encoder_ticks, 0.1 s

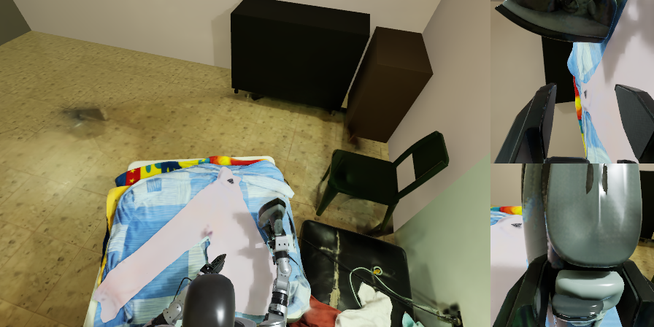R joints -27 -4 -23 16 0 -6 23, 397 -217 118, 100 8 0, 8 -100 1, 38. L joints -14 39 -38 -40 64 13 -26, 261 1 149, 73 -64 -24, -18 15 -97, 46. Camera -48 -45 1107, 63 -4 -78, -3 -100 3
1740,1998,1787,2225,2052,1982,2308,38,1892,2493,1615,1592,2782,2201,1751,46

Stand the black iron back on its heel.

1755,2004,1791,2217,2055,1984,2312,0,1892,2493,1615,1592,2782,2201,1751,46
